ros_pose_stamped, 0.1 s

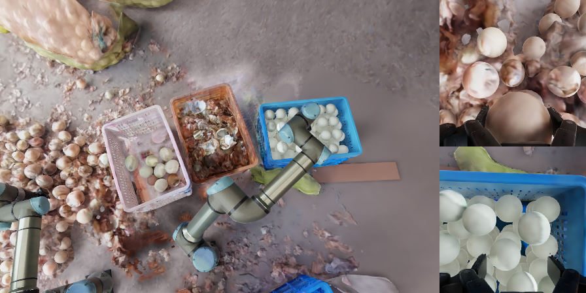R 482 -904 331, 1 -1 -100, 13 99 -1, 76. L 483 445 250, -3 1 -100, -44 90 2, 73. Camera 110 -401 1612, 30 -9 -95, -25 -97 1
right_pose: {position: {x: 0.4819, y: -0.9040, z: 0.3307}, orientation: {x: 0.065, y: 0.998, z: -0.006, w: 0.006}}
right_gripper: {position: 0.0760}
left_pose: {position: {x: 0.4829, y: 0.4447, z: 0.2503}, orientation: {x: 0.226, y: -0.974, z: -0.008, w: 0.014}}
left_gripper: {position: 0.0728}

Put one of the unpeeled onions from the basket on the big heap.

right_pose: {position: {x: 0.4819, y: -0.9041, z: 0.3305}, orientation: {x: 0.065, y: 0.998, z: -0.006, w: 0.006}}
right_gripper: {position: 0.0758}
left_pose: {position: {x: 0.4566, y: 0.5112, z: 0.2293}, orientation: {x: 0.231, y: -0.973, z: -0.008, w: 0.013}}
left_gripper: {position: 0.0322}
